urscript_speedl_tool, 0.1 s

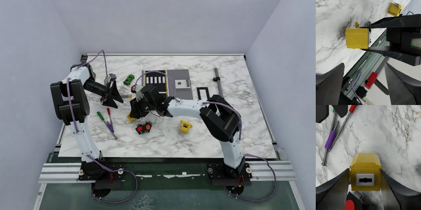R -125 782 391, -79 57 22, 50 39 78, 44. L -200 733 423, 81 58 -10, 58 -81 6, 62. Camera 840, 0 87 49, 100 0 0

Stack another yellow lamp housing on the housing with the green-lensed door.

speedl(in_tool([0.006, 0.085, -0.265, -0.63, -0.42, 0.06]), a=5) # right
rq_move(255) # right
speedl(in_tool([0.000, 0.000, 0.000, -0.02, 0.03, 0.01]), a=5) # left
rq_move(67) # left
